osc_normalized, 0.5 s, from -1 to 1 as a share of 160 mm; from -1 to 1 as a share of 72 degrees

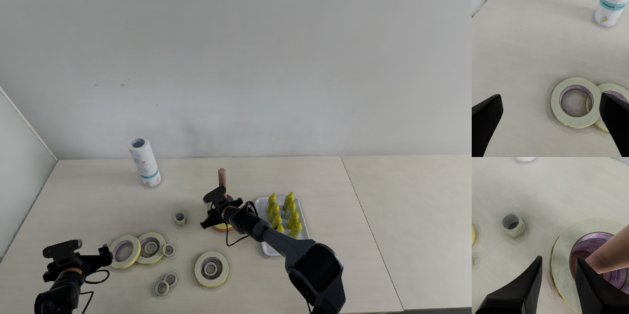R 376 -12 141, 58 41 -71, 58 -82 0, 34. L 204 365 198, 71 26 -66, 31 -95 -4, 99. Camera -92 -54 963, 66 -4 -75, -4 -100 2

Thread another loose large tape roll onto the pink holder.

[-0.321, -0.078, -0.027, 0.008, -0.023, 0.049, 0.31, 0.000, 0.000, 0.000, 0.000, 0.000, 0.000, -0.99]
